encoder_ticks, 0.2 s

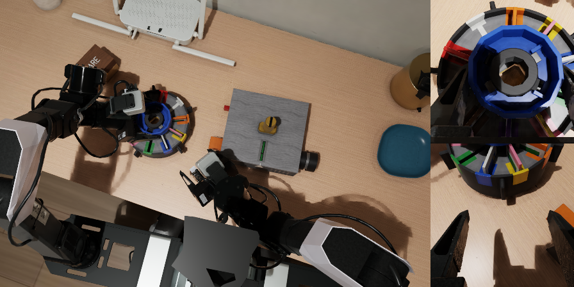R joints 67 113 -48 -39 -13 4, 232 90 84, 51 71 -49, 79 -61 -6, 74. L joints 2 98 -48 10 -44 60, 313 216 82, 27 -71 -65, -93 -37 1, 79. Camera 99 21 929, 22 5 -98, 21 -98 0
2805,3339,1506,1599,1896,2093,74,2074,3164,1507,2160,1543,2730,79

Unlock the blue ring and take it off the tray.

2812,3361,1487,1598,1887,2080,74,2075,3176,1524,2146,1536,2736,38
